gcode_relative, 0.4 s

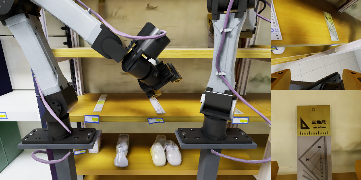R 391 -419 365, 99 -3 12, -3 -100 -1, 92. L 88 -101 154, 60 -63 -50, -23 -73 64, 61. Camera -413 2 293, 96 0 -29, 0 -100 0

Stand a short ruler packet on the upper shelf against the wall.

T1 G91 G1 X0.0 Y-0.1 Z-0.3 A0.0 B0.0 C0.0 S93.0
T2 G91 G1 X21.0 Y9.9 Z-34.7 A4.7 B-3.1 C3.5 S59.9
